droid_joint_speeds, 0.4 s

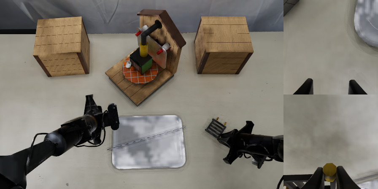R joints -25 92 -24 61 41 51, 230 -272 47, 34 46 -82, -78 62 2, 11. L joints -30 92 -38 46 15 9, 315 162 64, 53 -7 -85, -84 -15 -51, 31. Camera 4 6 852, 45 0 -89, 0 -100 -1

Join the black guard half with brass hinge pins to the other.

[0.00, 0.00, 0.01, 0.00, 0.00, 0.00, 1.00, -0.14, -0.01, 0.02, -0.21, 0.52, 0.56, 0.67]
